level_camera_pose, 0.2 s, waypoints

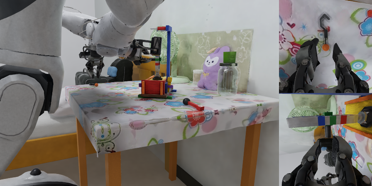R 32 39 963, 57 26 78, -9 96 -25, 21. L -245 153 1191, -15 97 20, 81 0 59, 26. Camera 207, 0 20 98, 100 0 0
R508510491557526578491596475021 L439538548485597520581500559026

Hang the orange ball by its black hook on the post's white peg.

R508510491557526578491596475022 L438542549485597520581500559026
